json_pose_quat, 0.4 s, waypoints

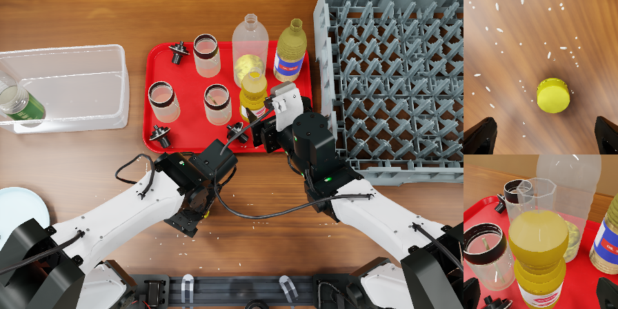R 363 -58 154, 83 41 -38, 44 -90 -1, 82. L 166 94 61, -1 1 -100, 87 -50 -2, 71. Camera 18 5 889, 31 1 -95, -1 -100 -2
{"right": {"position": [0.363, -0.058, 0.154], "rotation": [0.131, -0.810, -0.183, -0.542], "gripper": 0.082}, "left": {"position": [0.166, 0.094, 0.061], "rotation": [0.007, -0.866, -0.500, 0.003], "gripper": 0.071}}

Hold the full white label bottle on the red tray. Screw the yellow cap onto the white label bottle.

{"right": {"position": [0.365, -0.059, 0.161], "rotation": [0.133, -0.800, -0.196, -0.551]}, "left": {"position": [0.165, 0.088, 0.065], "rotation": [0.005, -0.862, -0.507, 0.002], "gripper": 0.072}}
